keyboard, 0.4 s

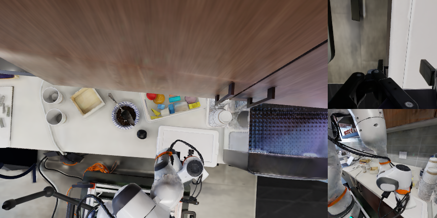R 150 1523 -113, 2 100 -1, 7 1 100, 55. Camera 1560, 1 99 11, 100 -1 0

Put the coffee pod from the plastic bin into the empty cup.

> a24 r81 w48 k2 q21 j2 x1
